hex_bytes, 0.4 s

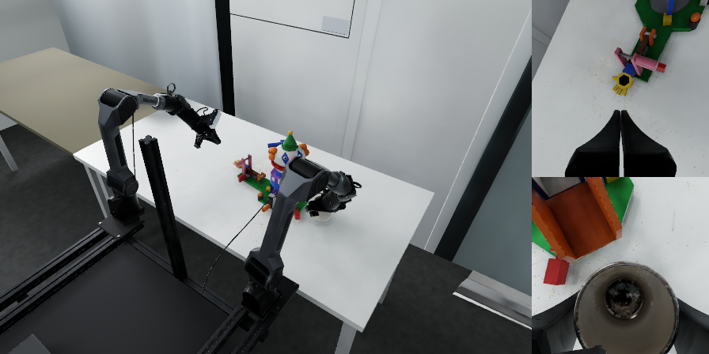R 208 900 912, -16 89 44, 95 2 32, 75. L -190 791 1191, 59 80 12, -24 32 -92, 0. Camera 948, 0 63 77, 100 -1 0

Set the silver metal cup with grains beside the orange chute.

87A79087A8077FF80462E800800800800800800FFF
